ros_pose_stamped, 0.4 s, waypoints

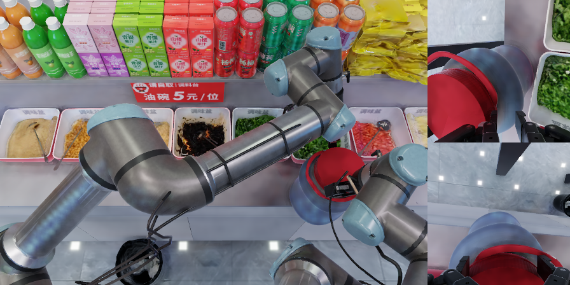R 294 -386 258, 17 2 -99, -10 100 1, 88. L 444 -367 264, -39 -26 -88, 92 0 -40, 27. Camera 0 -36 1117, 46 0 -89, -1 -100 0
right_pose: {position: {x: 0.2941, y: -0.3856, z: 0.2576}, orientation: {x: -0.049, y: 0.995, z: 0.008, w: 0.085}}
right_gripper: {position: 0.0876}
left_pose: {position: {x: 0.4444, y: -0.3674, z: 0.2644}, orientation: {x: -0.668, y: -0.704, z: 0.236, w: 0.052}}
left_gripper: {position: 0.0267}

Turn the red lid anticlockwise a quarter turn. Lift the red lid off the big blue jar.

right_pose: {position: {x: 0.2966, y: -0.3911, z: 0.2592}, orientation: {x: -0.094, y: 0.992, z: 0.011, w: 0.083}}
left_pose: {position: {x: 0.4419, y: -0.3602, z: 0.2678}, orientation: {x: -0.637, y: -0.732, z: 0.236, w: 0.041}}
left_gripper: {position: 0.0271}
